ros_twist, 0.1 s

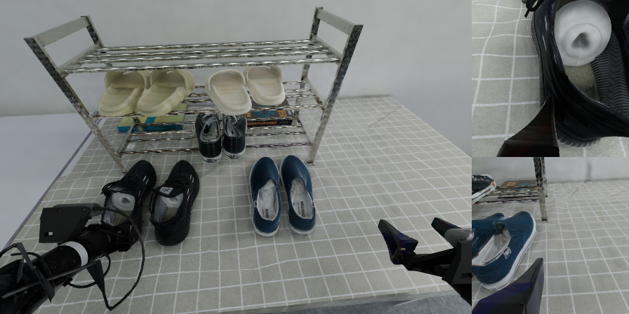R 169 -295 139, 93 -1 -36, -1 -100 -1, 100. L 234 329 56, 71 -1 -70, -1 -100 0, 69. Camera 15 43 504, 70 -1 -71, -4 -100 -2

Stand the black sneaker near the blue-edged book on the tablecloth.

right_twist: {linear: {x: 0.000, y: 0.000, z: 0.000}, angular: {x: 0.00, y: 0.00, z: 0.00}}
right_gripper: {position: 0.100}
left_twist: {linear: {x: 0.005, y: 0.001, z: -0.003}, angular: {x: -0.01, y: 0.07, z: -0.01}}
left_gripper: {position: 0.050}
